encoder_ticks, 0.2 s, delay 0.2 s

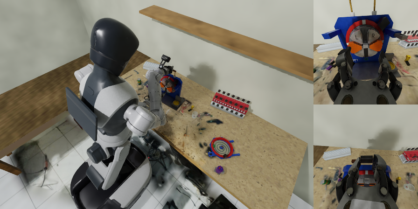R joints -45 -97 48 -87 -92 38 49, 605 43 350, 96 9 -25, 10 -100 0, 35. L joints 79 -93 -49 -72 79 42 27, 488 33 173, 99 3 16, 4 -100 -3, 75. Camera -269 -590 1164, 47 43 -77, 67 -74 0
1535,948,2589,1064,997,2478,2610,35,2944,988,1492,1223,2949,2530,2360,75

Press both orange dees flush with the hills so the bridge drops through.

1535,948,2589,1064,997,2478,2610,0,2931,933,1452,1286,2942,2525,2392,74
